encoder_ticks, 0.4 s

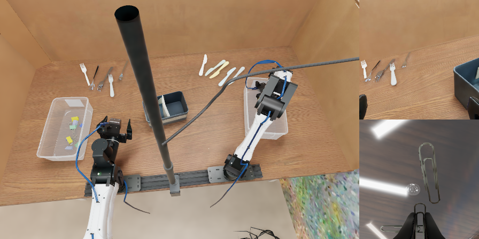R joints -35 129 96 -59 2 -49, 336 -498 16, -6 0 -100, 24 -97 -1, 9. L joints -4 1 2 -6 4 12, 242 219 182, 98 -14 -12, -17 -97 -19, 93. Camera -188 -23 965, 46 -2 -89, -9 -100 -2
1649,3517,3141,1374,2067,1487,9,2000,2055,2066,1979,2092,2181,93

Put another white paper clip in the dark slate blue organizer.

1649,3494,3181,1311,2067,1486,5,2000,2055,2066,1979,2092,2181,93
